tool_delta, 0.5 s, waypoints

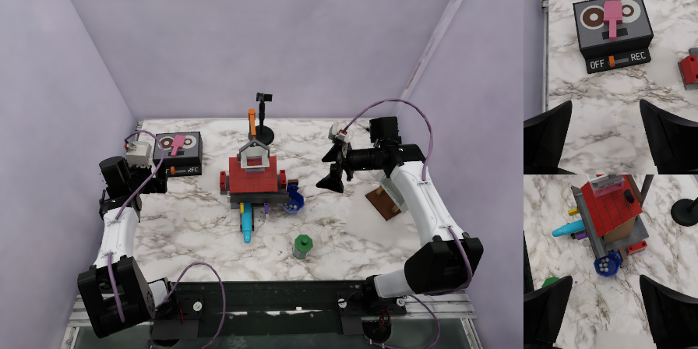R 189 689 480, -85 46 25, 28 0 96, 87. L -342 780 515, 5 47 88, 100 3 -7, 86. Camera 954, 1 83 56, 100 -2 0

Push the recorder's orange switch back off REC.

R500499500499499501501 L497512498493500500501
